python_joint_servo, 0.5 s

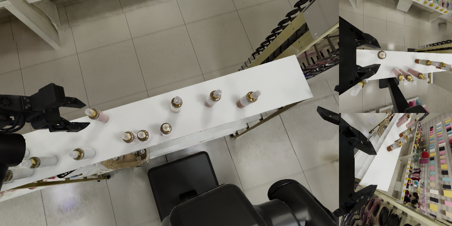R joints 42 -37 -80 -118 -26 43 82, 261 -552 122, 71 39 -58, 47 -88 -2, 103. L joints 62 108 79 -108 34 36 -83, 433 280 150, -1 -41 -91, -100 -1 1, 60. Camera 242 31 794, 17 -5 -98, -29 -96 0
right.servo_j([0.725, -0.640, -1.388, -2.062, -0.450, 0.754, 1.438])
right.gripper.move(0.103)
left.servo_j([1.075, 1.876, 1.376, -1.887, 0.593, 0.635, -1.441])
left.gripper.move(0.060)

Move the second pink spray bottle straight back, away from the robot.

left.servo_j([0.938, 1.787, 1.482, -2.261, 0.770, 1.042, -1.360])
left.gripper.move(0.061)
